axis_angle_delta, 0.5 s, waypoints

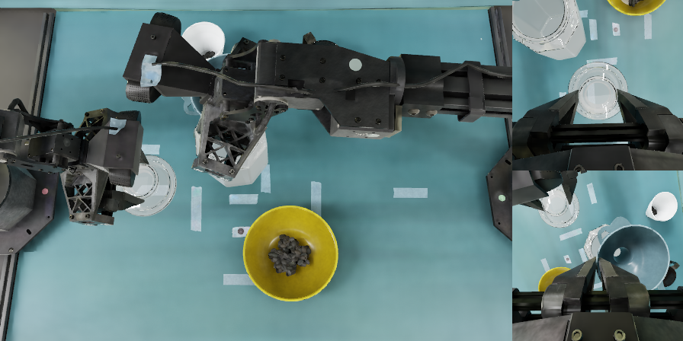R 46 58 248, 16 34 -93, 96 -28 7, 2. L -2 188 143, -1 -44 -90, -100 3 -1, 51. Camera -168 -15 779, 28 5 -96, 2 -100 -4

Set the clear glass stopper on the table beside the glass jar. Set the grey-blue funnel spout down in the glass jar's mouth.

right position: -1.3 1.3 -5.6; rotation: -0.35 -0.51 -0.79 0.9; gripper: 0.0
left position: -0.4 0.9 -6.7; rotation: 0.98 0.17 -0.11 2.3; gripper: 1.1
